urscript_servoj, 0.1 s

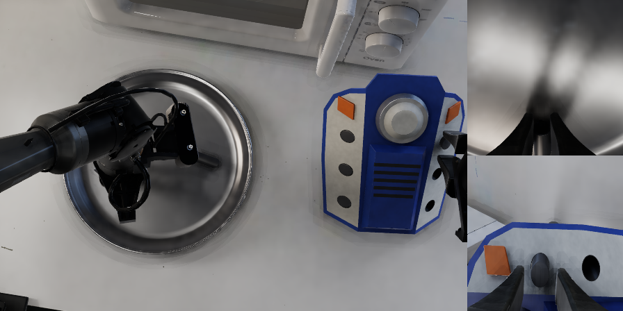R joints -7 79 -36 42 27 43, 309 -255 123, 52 26 -81, -83 -6 -55, 24. L joints -31 107 -53 7 49 30, 233 148 16, -5 14 -99, -94 -33 0, 12. Camera 83 -32 893, 22 4 -98, 18 -98 0
servoj([-0.1145, 1.3808, -0.6220, 0.7404, 0.4730, 0.7433]) # right
rq_move(194) # right
servoj([-0.5387, 1.8760, -0.9239, 0.1194, 0.8485, 0.5211]) # left
rq_move(223) # left

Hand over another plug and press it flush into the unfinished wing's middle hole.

servoj([-0.1151, 1.3651, -0.6222, 0.7314, 0.4920, 0.7474]) # right
servoj([-0.5387, 1.8745, -0.9217, 0.1197, 0.8456, 0.5211]) # left
rq_move(236) # left
